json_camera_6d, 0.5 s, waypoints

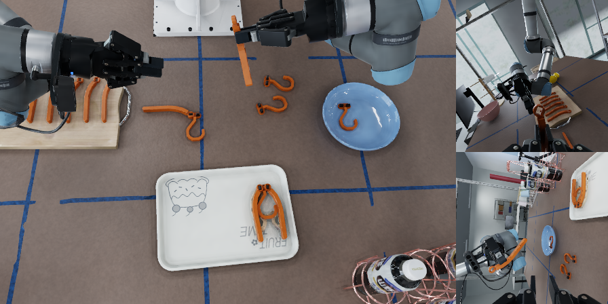R -139 -163 697, 95 6 31, -30 45 84, 23. L 29 -217 670, -97 14 20, 8 -60 79, 11. Camera 814, 6 -42 -91
{"right": {"position": [-0.139, -0.163, 0.697], "rotation": [0.089, 0.890, -0.448, -0.301, 0.453, 0.839], "gripper": 0.023}, "left": {"position": [0.029, -0.217, 0.670], "rotation": [-0.231, -0.786, -0.573, 0.081, -0.602, 0.794], "gripper": 0.011}}

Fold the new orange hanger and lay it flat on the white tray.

{"right": {"position": [-0.187, -0.141, 0.828], "rotation": [0.553, 0.305, -0.776, -0.331, 0.935, 0.131], "gripper": 0.024}, "left": {"position": [0.176, -0.146, 0.785], "rotation": [-0.848, -0.157, -0.507, -0.082, -0.905, 0.416], "gripper": 0.000}}
